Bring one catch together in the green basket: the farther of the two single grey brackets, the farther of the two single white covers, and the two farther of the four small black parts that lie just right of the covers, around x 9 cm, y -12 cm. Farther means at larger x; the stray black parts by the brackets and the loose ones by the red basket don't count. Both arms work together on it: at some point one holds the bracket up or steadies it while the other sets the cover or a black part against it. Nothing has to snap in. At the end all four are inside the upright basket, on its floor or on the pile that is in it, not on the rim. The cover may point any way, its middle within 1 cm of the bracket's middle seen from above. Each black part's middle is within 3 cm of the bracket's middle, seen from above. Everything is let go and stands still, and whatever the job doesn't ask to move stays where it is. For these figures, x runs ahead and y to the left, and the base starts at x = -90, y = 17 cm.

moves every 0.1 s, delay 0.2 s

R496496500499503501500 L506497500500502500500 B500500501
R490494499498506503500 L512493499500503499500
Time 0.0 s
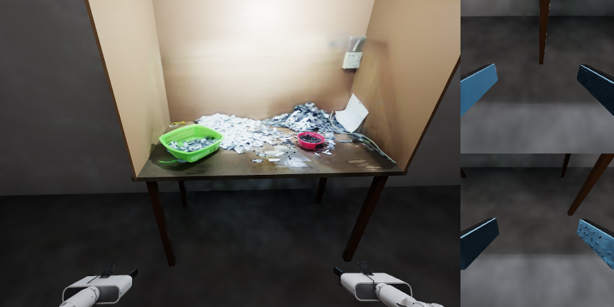C531 R608699366501568573600500499094e606644238 L398697365498567574600501502094e396644237 E500532

R481487499497512507500 L524486498500508499500
R473480498496518509500 L535480498499512500500
R468475498495521510500 L543475497499515500500
R465473498495523512500 L548472497499517499500
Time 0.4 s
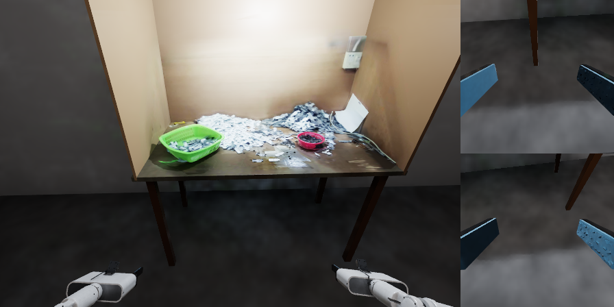C531 R603694365509571570598507481094e590642241 L408692365506568573599502489094e392643239 E500532

R463473498495523512500 L548471497499517499500
R463473498494523511500e447470526 L549470498500517499500
R463472498494523512500e476479526 L549471498500517500500
R466471500495522510500 L549470498499517500500
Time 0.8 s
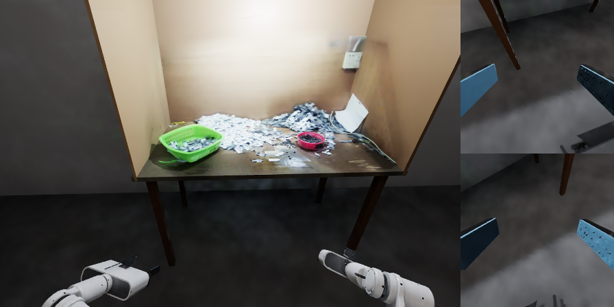C531 R591684364519578560585518450094e563634250 L426681363523568569594502466094e384641246 E500532

R466472499494522510500 L549469498499517499500e432455570
R464471499494522511500e502484538 L543471498501519502500
R465470499495522511500e504482540 L548469498500518501500
R466469500495522510500 L550468498499517500500
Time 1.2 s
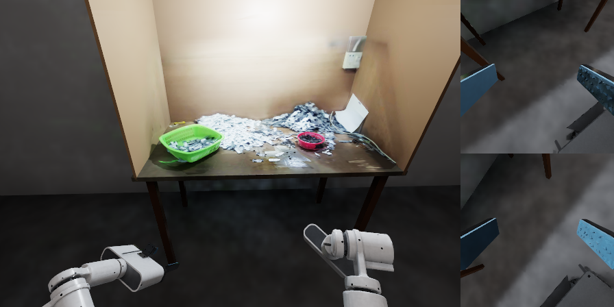C531 R574670364525587543553525419094e557625265 L449668362542570558579503439094e368629269 E500532

R466471499494522510500 L550467499500518499500
R464470499495522511500e502470540 L551467498500518499500
R465470498495521511500e503468538 L551468498499517499500e528482536
R465470498494521511500 L551467497499517499500e534483533
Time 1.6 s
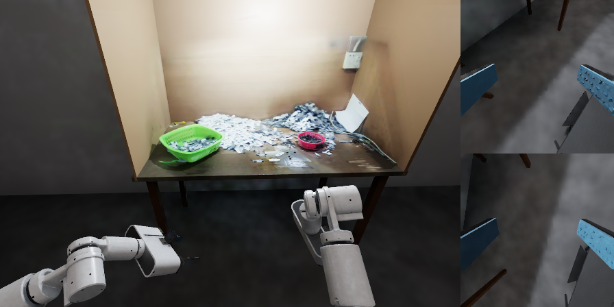C531 R561658363524593527516524404094e556613282 L470656361556570544560503420094e373619287 E500532

R464470498494522511500 L551467496499517499500
R464470498494522511500 L551467496499518499500
R464470498495521511500 L551467496499518499500
R464470497495521511500 L552466496499518499500e550475524
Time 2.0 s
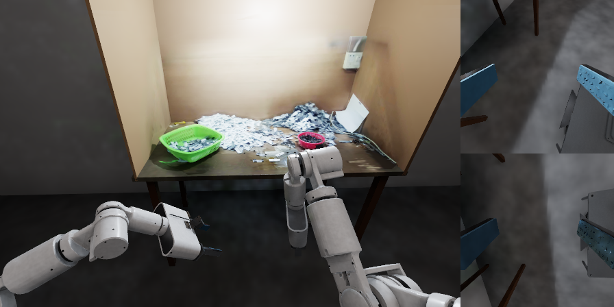C531 R549647363516598512477516404094e556598296 L491643360565571527536502407094e386609301 E500532

R468473498495519510500 L545470496499515500500e549480517
R471476497495516509500 L540474494499512499500
R479483497497510506500 L527481496499508499500
R487490498498505504500 L517487497499505499500
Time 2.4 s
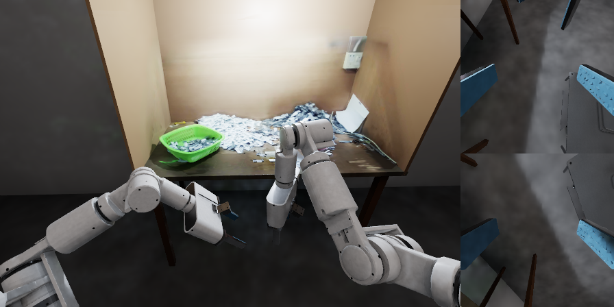C531 R536636362504600502446504416094e557584303 L510633359569572510514501401094e402599310 E500532

R492496497499502502500e505496504 L510493497500503499500
R495498497e505500503 L505496497
R495499497 L503497498
R496499497 L503497498
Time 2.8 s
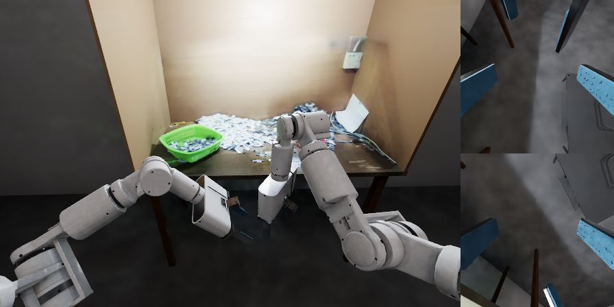C531 R532633362501600501442502418094e557580305 L513630359569572507510501400094e407595313 E500532

R496499497 L503497498
R496499497 L502498499
R498499498 L501499499
hold
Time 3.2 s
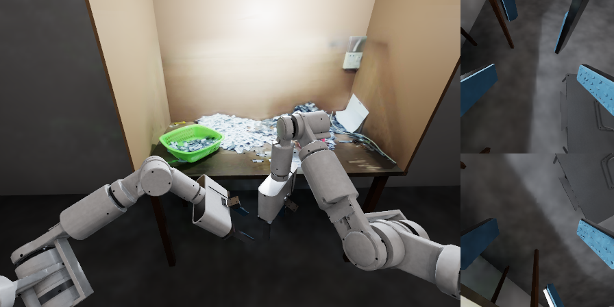C531 R532633362501600501442501418094e557580305 L513630358570571507510501400094e407595313 E500532

hold
B505498502
B509496504
B513494505
B516492505
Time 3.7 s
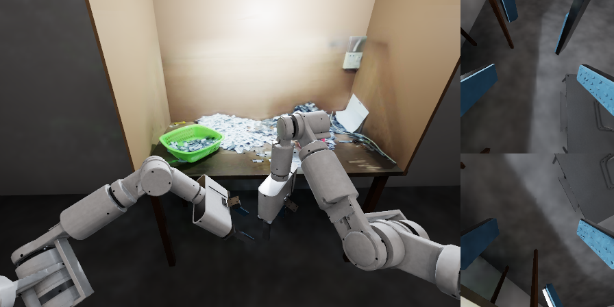C531 R532633362501600501443501418094e558580306 L513630359570571507510501400094e407595313 E500532

B517491505
B517491505
B518491505
B518491506
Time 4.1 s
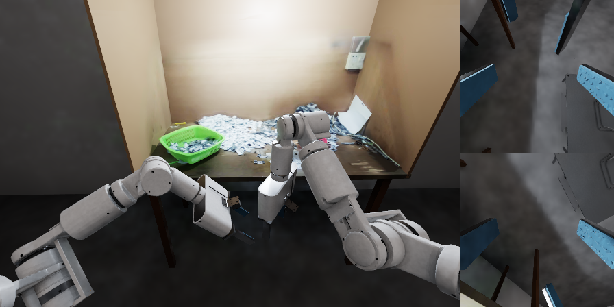C531 R525634363501600501443501418094e550580307 L506630360570571507510501400094e400595314 E500532

B518490506
B517490506
B517490506
B517491506
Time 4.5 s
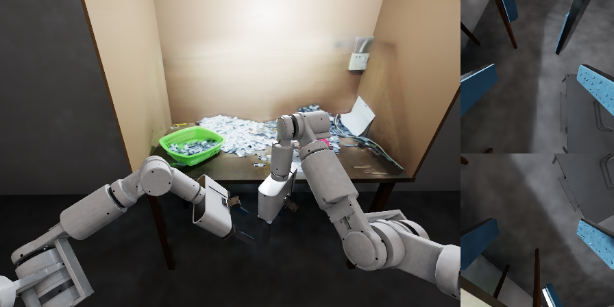C532 R530635365501600501442501419094e555581308 L511632362570571507509501400094e404597317 E500532

B517491506
B517491506
B517491506
B517491506
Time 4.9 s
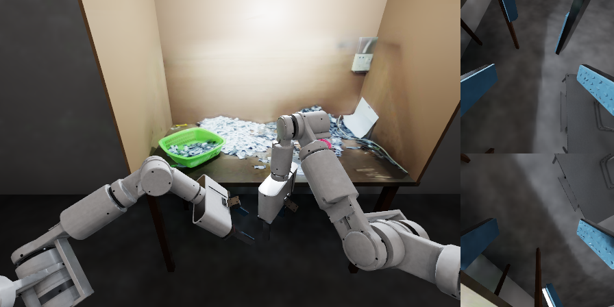C531 R529636367501600501442501418094e554582310 L510632363570571507509501400094e404597318 E500532

B518491505
B518491505
B518491506
B517491506
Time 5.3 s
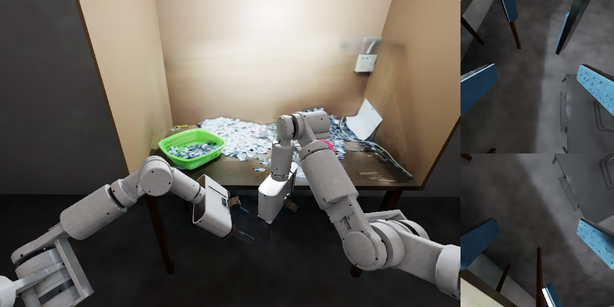C531 R532634364501600501442501418094e557581308 L513631361570571507509501400094e406596316 E500532

B517491506
B517491506
B517491506
B517490506
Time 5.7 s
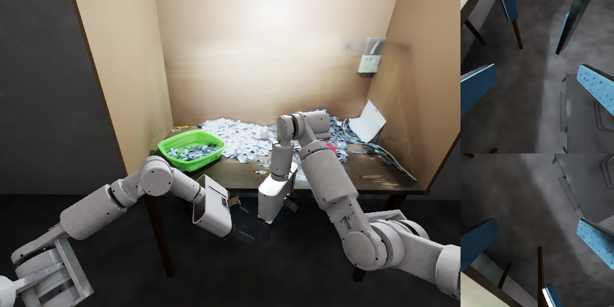C531 R532633365501600501443501418094e557580308 L512630361570571507510501401094e406595315 E500532

B517490505
B517490505
B518491506
B518491506
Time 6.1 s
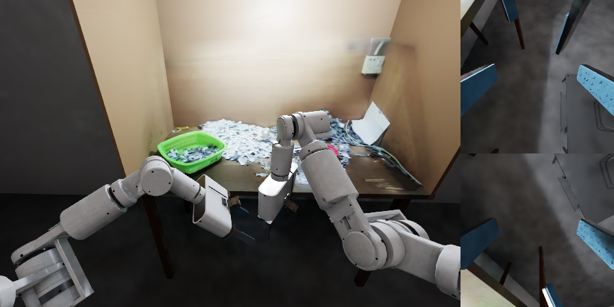C531 R533634363501600501443501418094e558581307 L514631360570571507510501400094e407596314 E500532

B518491506
B517491506
B517491506
B517491506
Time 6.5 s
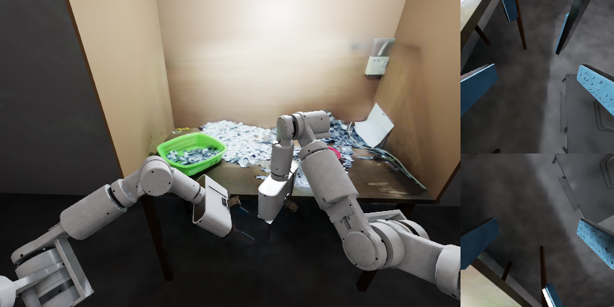C532 R530634363501600501442501419094e555581306 L511631360570571507509501400094e404596315 E500532

B517491506
B517491506
B517490505
B517490505
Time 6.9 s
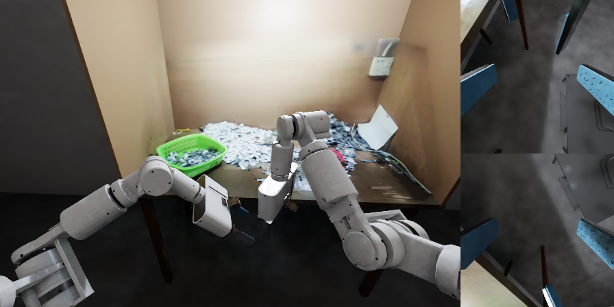C531 R529636365501600501443501418094e555582308 L510632361570571507510501401094e404597315 E500532

B517490506
B518491506
B518491506
B518491506
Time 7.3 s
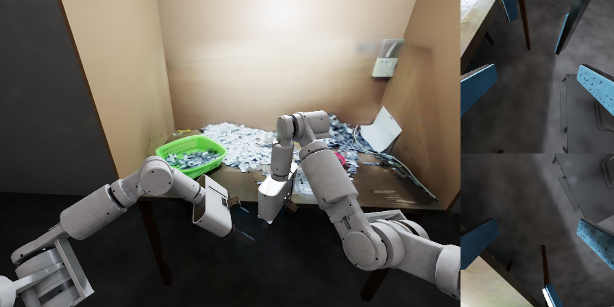C531 R532634366501600501443501418094e558581310 L513631363570571508510501401094e407596316 E500532

B517491506
B517491505
B517491506
B517491506
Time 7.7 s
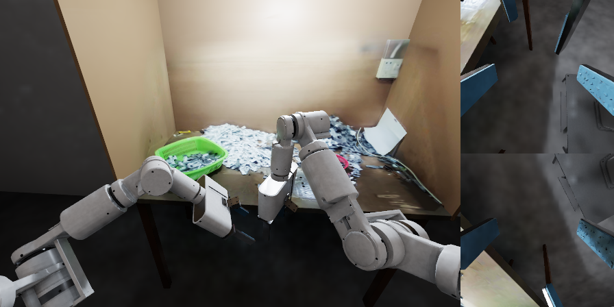C531 R529634364501600501443501418094e554580308 L510631361570571508510501401094e404596314 E500532

B517490506
B517490506
B517490506
B517491506
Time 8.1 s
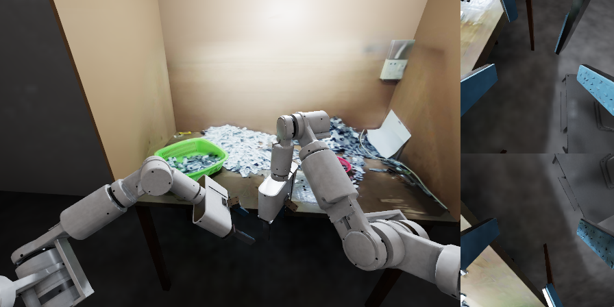C531 R533634365501600501444501417094e559581309 L514631361570571508511501401094e408596314 E500532

B517491505
B517491505
B517491505
B518491506
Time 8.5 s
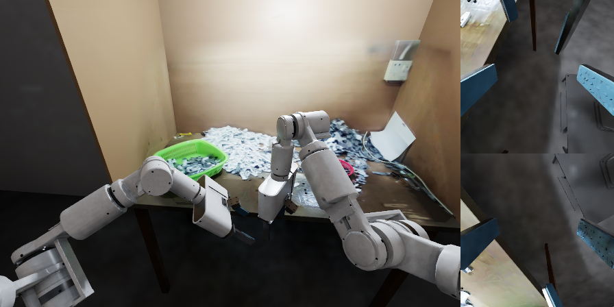C531 R534636366501600501443501418094e559582310 L515632363570571508510501401094e409597316 E500532

B518491506
B518490506
B517490506
B517490506
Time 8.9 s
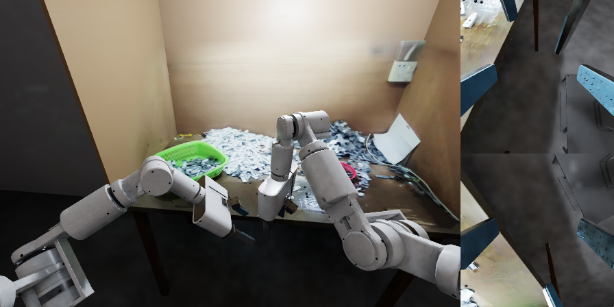C532 R530636364501600501443501418094e555582308 L511632361570571507510501400094e405597315 E500532

B517491506
B517491506
B517491505
B517491505
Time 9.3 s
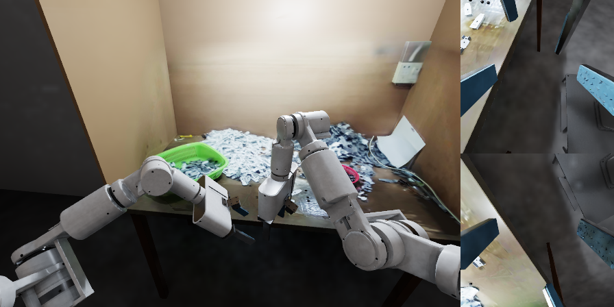C532 R531638365501600501443501418094e557584308 L512635361570571507510501400094e406600315 E500532

B517490506
B517490506
B517490506
B517491506
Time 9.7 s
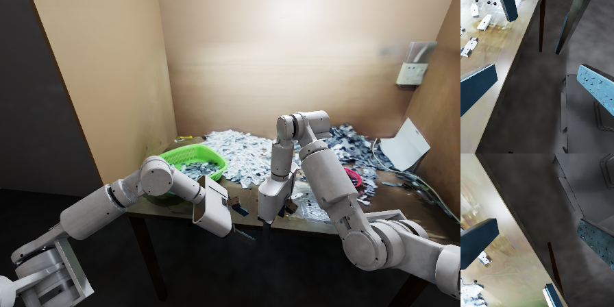C531 R530633366501600501442501418094e556579310 L511629363570571507510501400094e405595317 E500532

B517491506
B517491506
B517491505
B517491505
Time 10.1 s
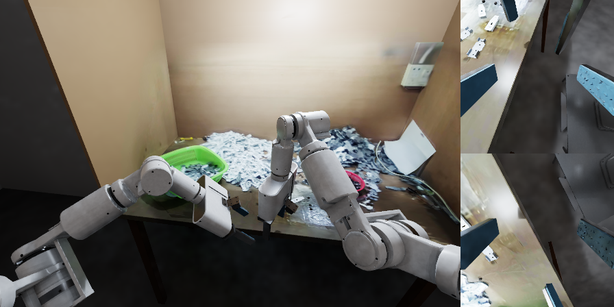C531 R530634368501600501442501418094e555581311 L510631365570571507510501400094e404596319 E500532

B517491506
B517490506
B518490506
B518490506
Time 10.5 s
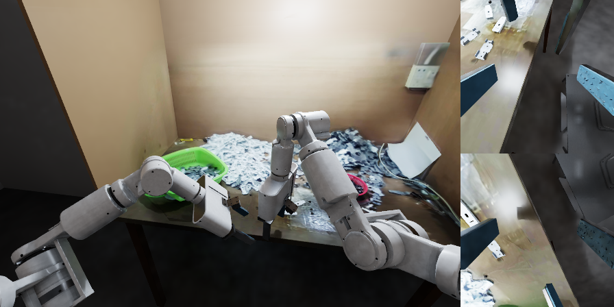C531 R533633368501600501444501417094e559580312 L514630364570571508511501401094e408595317 E500532

B518491506
B517491506
B517491506
B517490505
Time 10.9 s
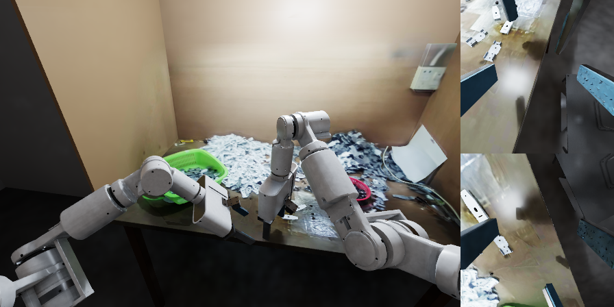C531 R531637362501600501442501418094e556584306 L512634359570571507510501400094e406599313 E500532

B517490505
B517490506
B517491506
B517491506
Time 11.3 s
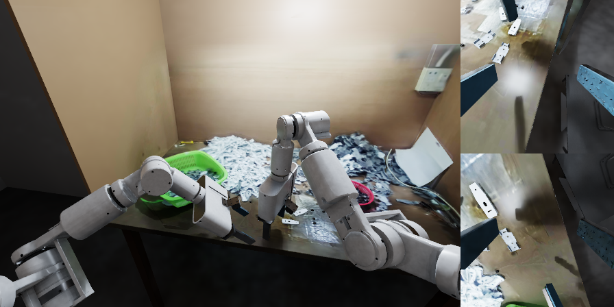C531 R531635365501600501443501418094e556581309 L512632362570571507510501400094e406597316 E500532

B517491506
B517491506
B517490506
B517490505
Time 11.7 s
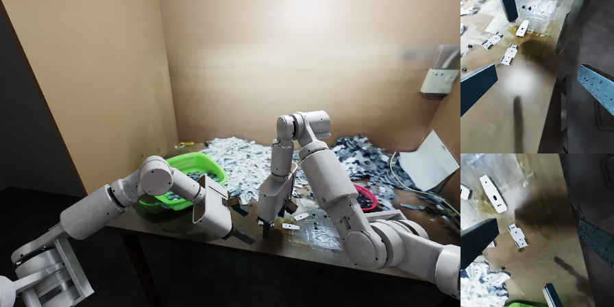C532 R533636366501600501443501418094e558582310 L514632363570571507510501401094e408597316 E500532

B517490505
B517490506
B517491506
B517491506
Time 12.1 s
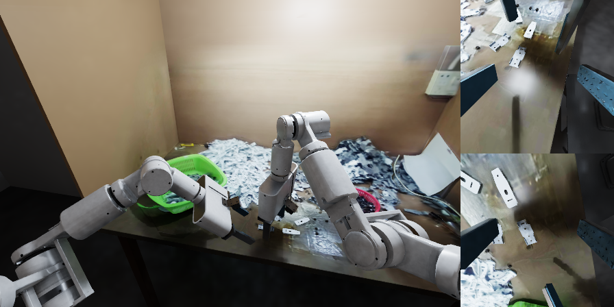C531 R529638367501600501443501418094e555584311 L510634364570571508510501401094e404599317 E500532

B517491506
B517491506
B517490506
B517490506
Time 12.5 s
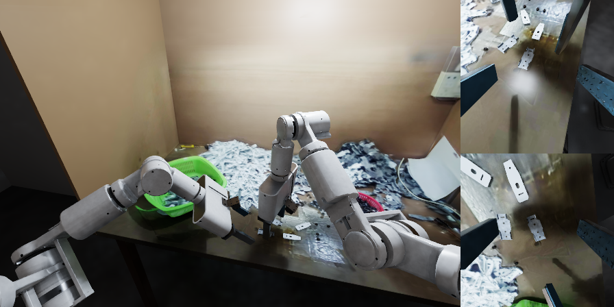C532 R531636366501600501443501418094e557582310 L512633363570571508511501401094e406598316 E500532

B517490505
B517490505
B517491506
B517491506
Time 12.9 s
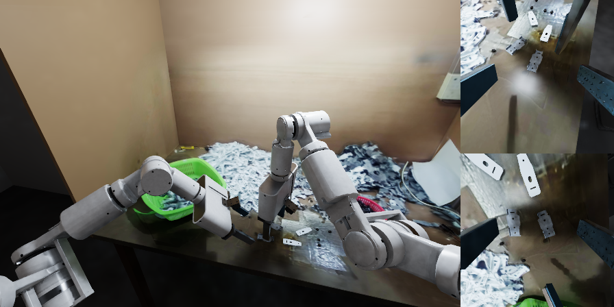C531 R531633365501600501443501418094e556579309 L512630362570571507510501401094e405595316 E500532

B517491506
B517491506
B517490506
B517490506
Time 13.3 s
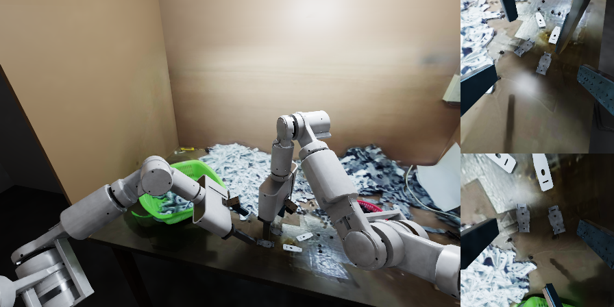C531 R525632365501600501443501418094e551579309 L506629361570571508511501401094e401594314 E500532

B517490506
B517490506
B517491505
B517491505
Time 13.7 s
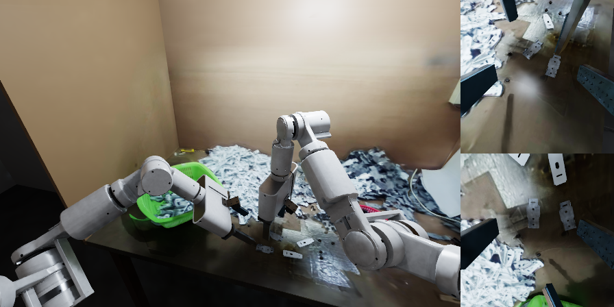C532 R531635362501600501443501418094e556581306 L512631359570571507510501400094e405596313 E500532

B517491506
B513493504
B509495503
B504497502
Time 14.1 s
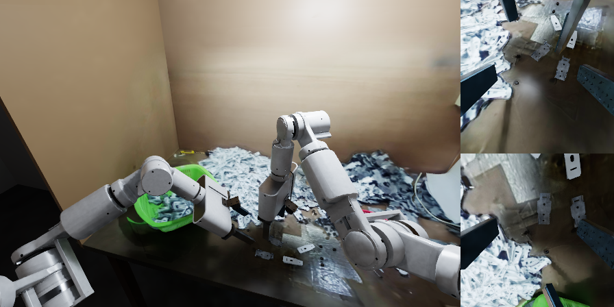C532 R535633366501600501443501418094e560579309 L515630362570571508511501401094e409595315 E500532

hold
hold
hold
R497505498500500500460 L500499498500500500460
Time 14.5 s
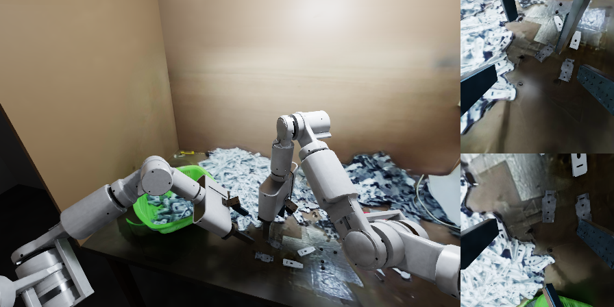C532 R534633364501600501443501418094e560579308 L515630361570571508510501401094e409595314 E500532

R494510496499501500460 L499499496500500500460
R492517494499501500460 L497499494500501500460
R491523492500500501462e507518498 L497499493499501500462
R495519494500500501476e512515501 L498499495499500500475
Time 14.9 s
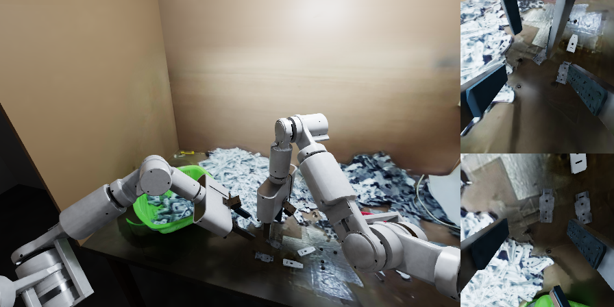C532 R532637363501600500442500418057e560582308 L516627360570571508509501400056e409595314 E500532

R500512499500500500489 L498499496500500500488
R500505500 L499500498
hold
hold
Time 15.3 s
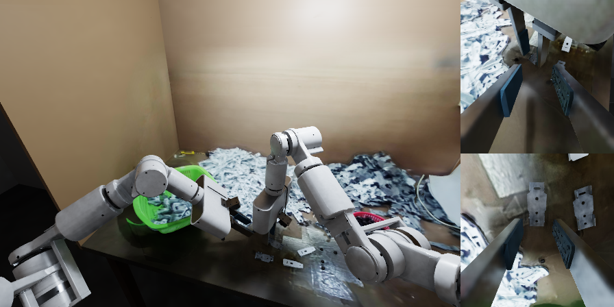C532 R530642362500600500443500418034e562586307 L515627358570571507509500400033e408595314 E500532

hold
R501503500
R502506499
R502507499
R501508500e509502504
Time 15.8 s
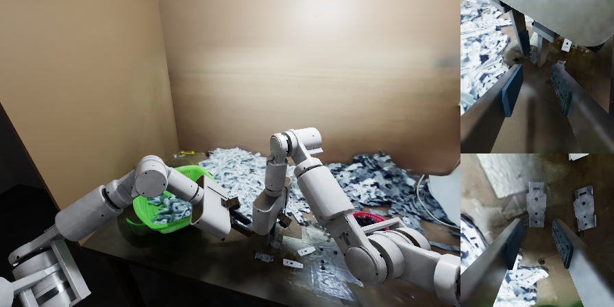C532 R530643361500600500443500418033e562587307 L515627358570571507509500400032e408595314 E500532

R501506500e510500505
R502504500
hold
hold
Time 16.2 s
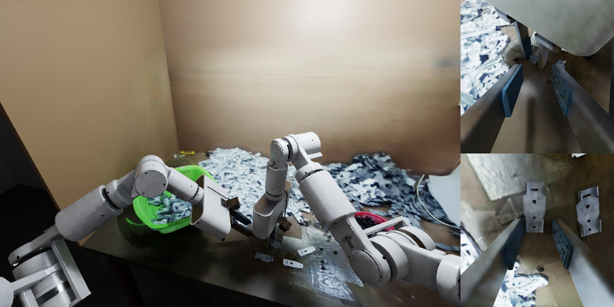C532 R531646361499600500443499418033e565588307 L515627358570571507509500400032e408595314 E500532

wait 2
R500500500500500499495
R500500500500500499495
R499500500500500500490
R500500500500500500490
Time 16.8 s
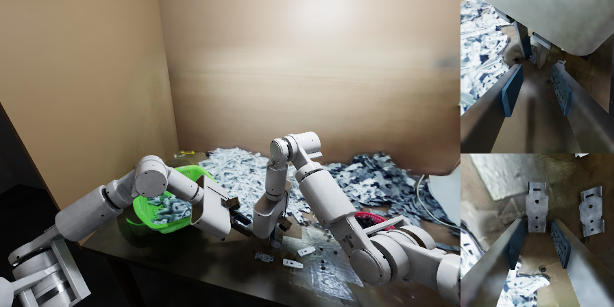C532 R531646361500600500443500418029e565588307 L515627358570571507509500400032e408595314 E500532

R500500500500500500490
R500500500500500500490
R500500500500500500491
R500500500500500500495
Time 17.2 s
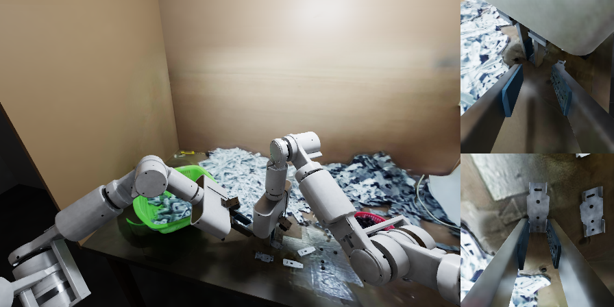C532 R531646361500600500443500418019e565588307 L515627358570571507509500400032e408595314 E500532

R500500500500500500495
R500497500500498500495
R500494500500496500505
R500493500500486500500
